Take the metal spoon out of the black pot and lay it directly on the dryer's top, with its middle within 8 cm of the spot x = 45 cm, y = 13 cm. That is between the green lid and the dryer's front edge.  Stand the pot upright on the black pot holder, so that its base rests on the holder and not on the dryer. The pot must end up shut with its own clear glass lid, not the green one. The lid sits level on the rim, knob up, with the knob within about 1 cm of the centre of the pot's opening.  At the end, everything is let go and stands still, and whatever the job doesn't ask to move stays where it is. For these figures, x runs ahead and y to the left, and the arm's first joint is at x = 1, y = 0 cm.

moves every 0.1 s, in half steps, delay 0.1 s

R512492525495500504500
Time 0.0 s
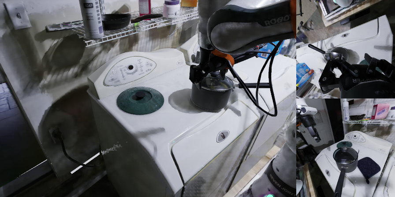C535 R554587394520596520407525472088e618503291

R525486551492500509500
R533480569490498510500
R537476588488498511500
R537474598488498511500
R534476596489498509500
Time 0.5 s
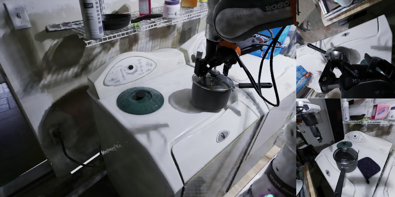C535 R559585401514598514406518471088e618502294

R533482600489498509500
R535486604489496509500
R533488600490496508500
R535494601490498508500
R535498601491498506500
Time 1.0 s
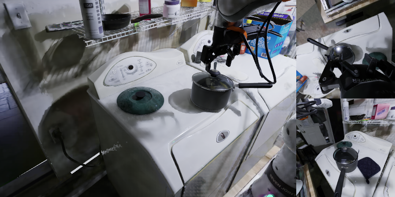C535 R566583415507600507405509470088e615497304

R531500596493498507500
R521500575494498505500
R515500566497498505500
R511500558497498505500
R510498553497498505500
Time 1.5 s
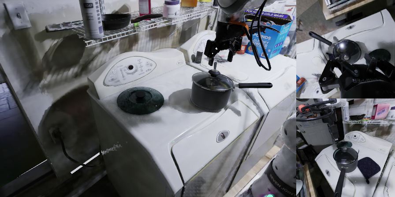C535 R572583427504600502405505469088e611494315

R509498550497498508500
R508498544497498508500
R506498541498498506500
R504496537
R502496536498500506500
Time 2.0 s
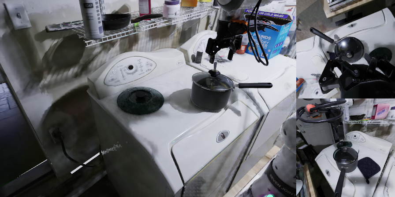C535 R575584433503600500405503469088e609493321

R503496534498500506500
R503496531498500506500
R502496526
R498496521
R496496517
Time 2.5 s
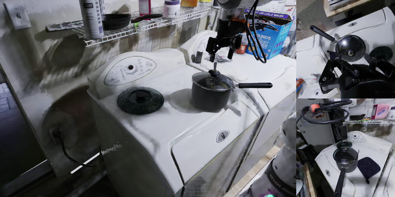C535 R576584436502600500405501469088e609492324

R497496515
R498496513
R499498509
R499498504
hold
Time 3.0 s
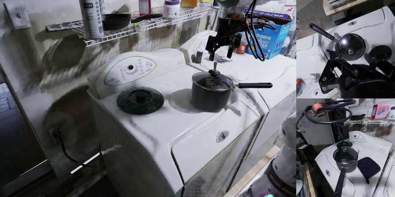C535 R575584438500600499405500469088e608492325

hold
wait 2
R495530504496500502500
R494552508491500506500
R494570513490500508500
R498560513491500506500
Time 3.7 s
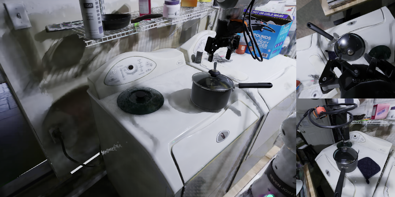C535 R574587438498600497405497468088e607492327

R502556511495500504500
R501546506
R501540503
R500536500
R502532497501500503500
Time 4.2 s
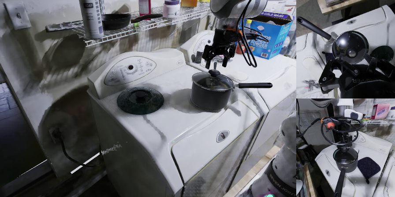C535 R574596441496600494405494468088e604492334

R501530496
R503528495
R503526495
R502526494499500502500
R502522494
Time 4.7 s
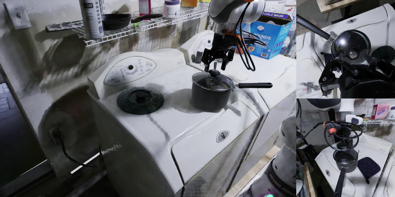C535 R574600441496600493405494468088e604492336

R502516494
R503512495
R503508495
R502506494
R502506494
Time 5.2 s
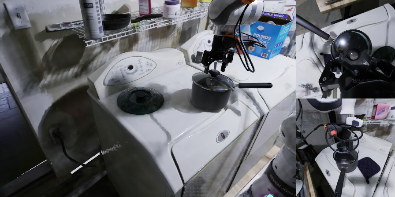C535 R574602441495600492405493469088e603492337

R500504493
R499500494
R496498495
R496496495
R496496495
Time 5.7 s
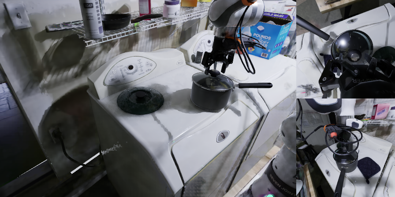C535 R574603441495600492405493469088e603492337

R498496496
R499496497
hold
hold
hold
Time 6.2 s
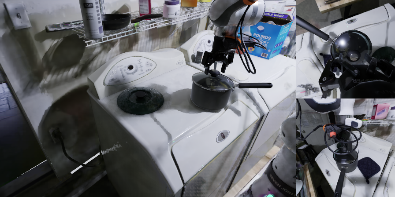C535 R574602440495600493405493468088e604492336

hold
hold
R499500502500500500460
R499500502500500500460
R501500503500500500460
R501500503500500500460
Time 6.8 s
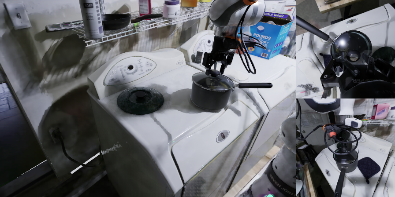C535 R574602440495600493405493468071e604492336

R501500503500500500460
R501500503500500500460
R501500503500500500460
R501500503500500500460
R501500503500500500460
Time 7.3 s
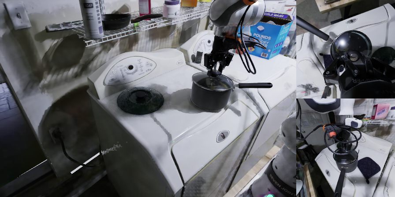C535 R574602440495600493405493468054e604492336

R501500503
R501500503
R501500503
R501500503
R501500503
R501500503
R501500503
R501500503
R496474495
R492448490
R471412492
R450376492
R432376507
R423390520501502498490
R428416531
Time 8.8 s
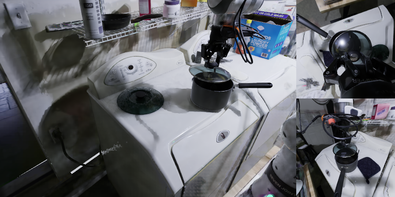C535 R568590442494600494406492467054e604492335

R432448546498504496490
R437474561497504493490
R438488574497504493490
R449494560495502494490
R449494564497502493490
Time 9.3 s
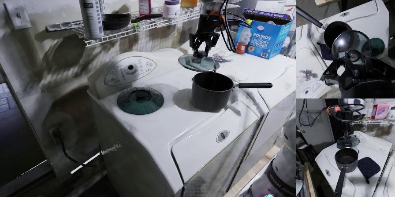C535 R556583451495600497406494467054e600493341

R445490566497502493490
R440484573499504494490
R452482557499504494490
R449484560497504493490
R448486561497502493490
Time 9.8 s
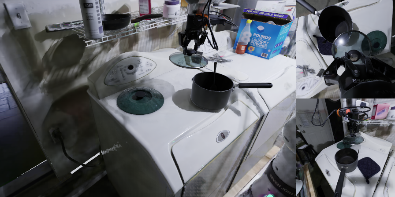C535 R547585463496600499406496467054e593497354

R441486571499502494490
R453486558499502494490
R455506554497504493490
R458522554497504493490
R463526547498504492490
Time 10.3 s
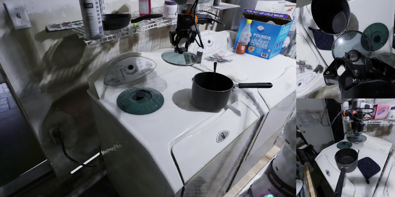C535 R539587474497600500406497467054e587502364

R472546537499502494490
R481560524499502494490
R490546515
R495552511
R497558505
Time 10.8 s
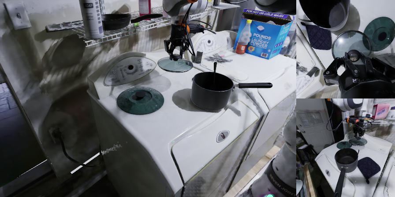C535 R535600479499600498406498467054e582508372

R499550502
R501562496
R502568494
R503572492
R501556491
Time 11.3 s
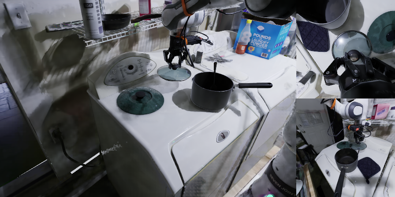C535 R535614480500600498406499467054e580511376

R500548493
R500536493
R499528494
R499524494
R499518494
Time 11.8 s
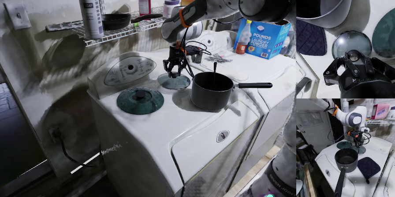C535 R535626480500600498405500467054e578514379

R499512494
R497508493
R497506493
R497504493
R499506494
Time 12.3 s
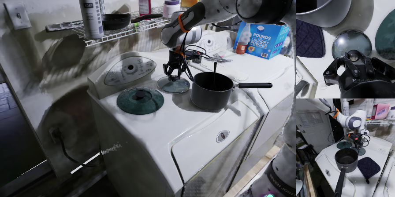C535 R535630480500600498406500467054e578515380

R499502494
R499502494
R499502494
R499502494
R499502494
R500502493
R501502491
R501502491
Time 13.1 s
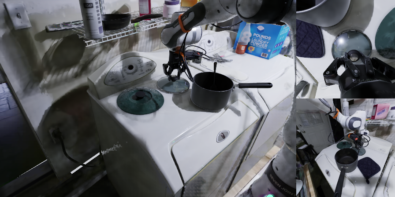C535 R535630480500600499405499468054e578515380

R501502491
R501502491
R501502491
R503502492
R505502493
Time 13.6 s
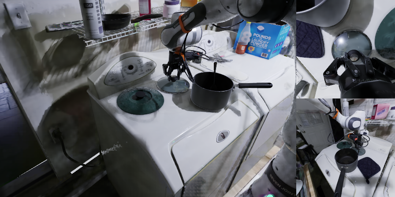C535 R535631480500600500405499468054e579515380

R503502495
R503502495
R505502496498500499521
R505500496498500499521
R505500496498500499521
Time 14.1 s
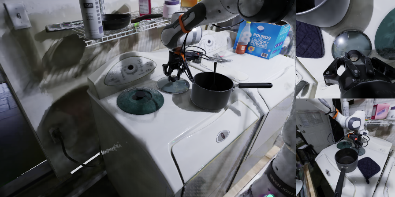C535 R535631479500600499405499468057e579514380

R503496499500500500514
R507442505514506500505
R508394506526510501500
R517352497534514499500
R523330484539516500500
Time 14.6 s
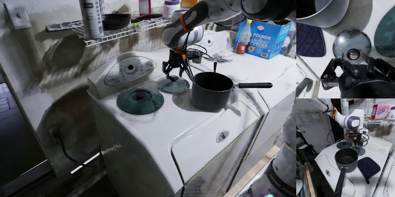C535 R535626480499600506404501471074e580511376

R545338466543518501500
R567358451545518502500
R585402439545518502500
R593436435542518502500
R578464439534516504500
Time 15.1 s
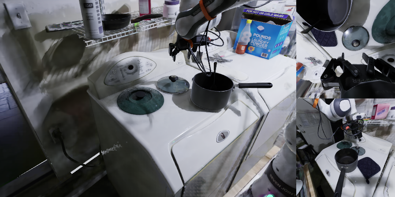C535 R543599478502594533402508484074e590498356

R577480441531514504500
R578484447531512504500
R586486449532514503500
R569486463522510503500
R572484462522510503500
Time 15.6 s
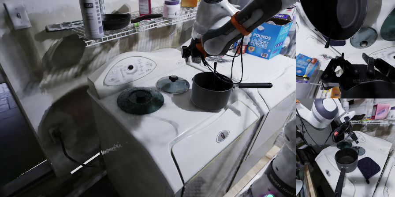C535 R557596468505585552401510494074e600493340

R574482463527510504500
R581482463529512503500
R570486468525512503500
R565484472521510502500
R555480480521510502500
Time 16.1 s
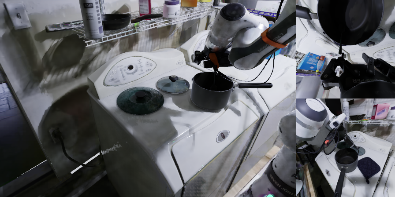C535 R570596460508577564400509501074e605492329

R551478486519508501500
R547480491516508501500
R542480495514508500500
R536478500512506501500
R529478503512506501500
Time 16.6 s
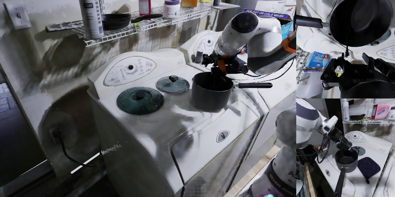C535 R577596455510571570400508506074e605492322

R527478506512506501500
R527478506510506500500
R529480508510504500500
R525480510510504500500
R520480514507504500500
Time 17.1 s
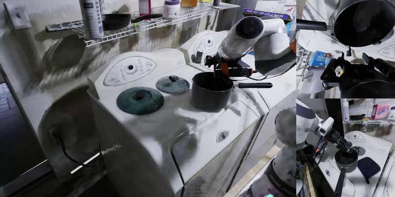C535 R580596453511568573401507508074e605493319

R514478515
R512478518
R512478518
R512480518
R510482517
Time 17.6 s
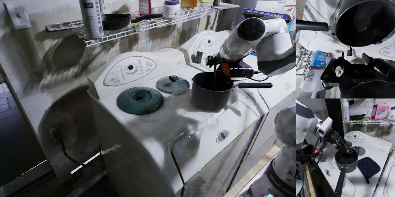C535 R582595453512567573401507509074e605493318

R506484516
R503490514
R500496510
R498500506
R499504504
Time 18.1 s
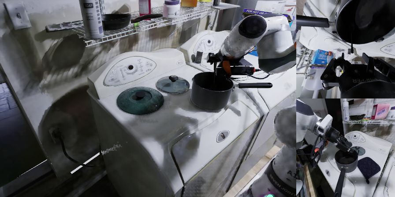C535 R583592454512565575401507510074e605493317

R499506502
R499506502
R499506502
R499504502
hold
hold
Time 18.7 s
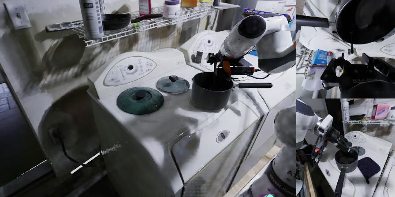C535 R583593454512566574401507510074e605493318

hold
hold
hold
R500514514500500500470
R502524526500500500470
R502532536500500500473
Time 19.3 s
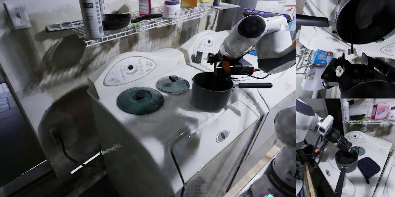C535 R583594455512566574401507510062e605493320

R503528531500500500482
R503526531500500500491
R502520528
R502516526
R501514523
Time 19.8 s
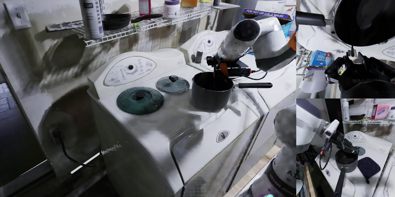C535 R583598460513567573401508509044e604492327

R500514522
R501512520
R501512520
R500508517
R499506512
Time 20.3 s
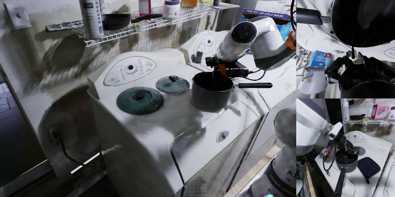C535 R583601463513567573401508509044e603492333

R499502509
R498498506
R498496503
R499496502
hold
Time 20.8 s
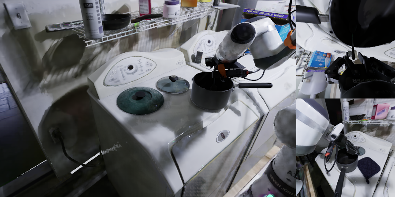C535 R583602464512567573401508509044e603492335

hold
hold
hold
R500500500501500498460
R500500500501500498460
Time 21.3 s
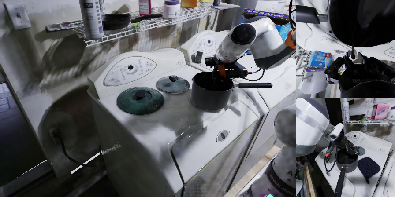C535 R583601464512566574401507509042e603492335

R500500500501500498460
R503500499501500498469
R503500499501502498478
R503500499500502500486
R503500499500502500486
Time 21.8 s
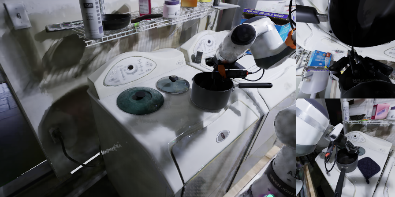C535 R583601464512566574401508509014e603492334

R503500499500500500486
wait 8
R498462492
R495422482
R491396477495496497490
R493396468495492494490
R492382456490484490490
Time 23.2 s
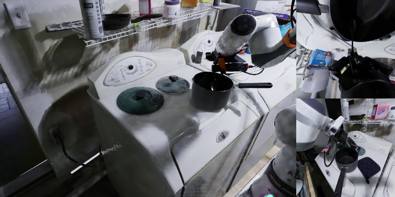C535 R583593465513567573401508510014e604492329

R487378448483478486490
R488404450483478489490e564520399
R480392445477472487490e586526406
R462414435472468484490
R442430429468464483490
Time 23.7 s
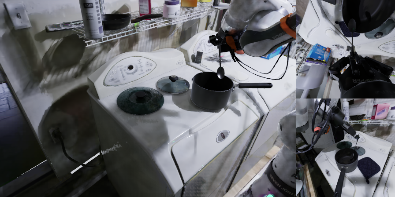C535 R582574461512572568401517499014e612494314

R444454444475470487490
R434482448476470489490
R429504451476472489490
R426516452475472487490
R417518451475472487490
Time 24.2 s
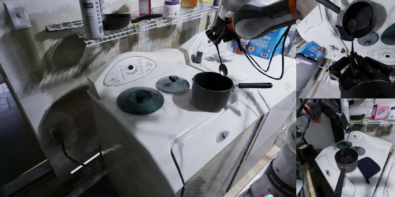C535 R572568450509580559405525480014e621497309

R411518449473470486490
R409518452473472486490
R406520453473472486490
R406522453473472486490
R408522454473472486490
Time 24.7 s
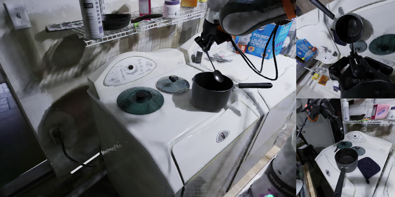C535 R558572441509587548412530463014e621496313

R406522453471470485490
R406522453471470485490
R405522454471472485490
R404522453471472485490
R402524452470470484490
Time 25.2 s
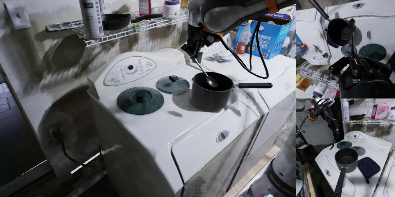C535 R544577431511592537422532445014e616494320

R405522452471472485490
R405526452470470484490
R405530452469470486490
R414528456470472487490
R414532456469472486490
